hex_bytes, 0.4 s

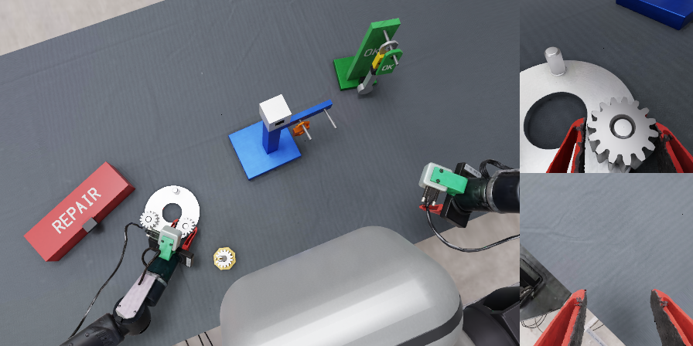R 332 714 116, -34 93 15, 40 0 92, 40. L -180 894 70, 34 48 81, 92 -1 -38, 42. Camera 919, 0 97 22, 100 0 0

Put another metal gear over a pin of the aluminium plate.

8008008008008008009928037FE7FB7F880A7F9755
